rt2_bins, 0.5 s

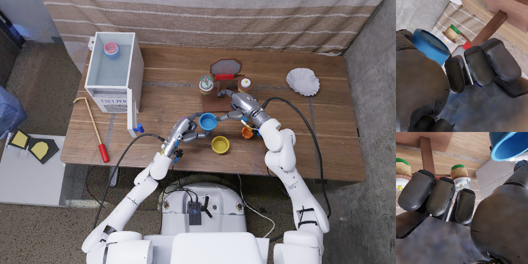R 531 -47 289, 10 61 -79, -99 13 -2, 90, tips -62 -113 233, -66 -220 233, -22 -142 136, 2 -144 130, 17 -149 127. L 491 6 208, 14 -96 -25, 99 15 -3, 59, tips -78 136 216, -80 209 217, -40 149 120, -16 154 117, 1 158 112. Camera 50 49 1221, 38 0 -93, 2 -100 1

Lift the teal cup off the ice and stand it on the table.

0 111 136 122 107 133 135 6 128 128 128 128 128 128 128 128 128 128 128 128 128 128 128 128 128 128 128 128 128 139 128 128 128 128 128 128 128 128 128 128 128 128 128 128 128
